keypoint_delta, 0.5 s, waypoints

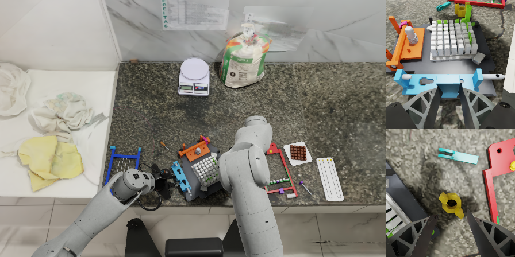R 237 1167 471, 0 100 0, 100 0 -5, 44. L -44 1162 382, 63 71 31, 44 1 -90, 24. Camera 1236, 2 88 47, 100 -2 0

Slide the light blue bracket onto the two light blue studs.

R500500500496500500505500500 L523500478493498517501499494
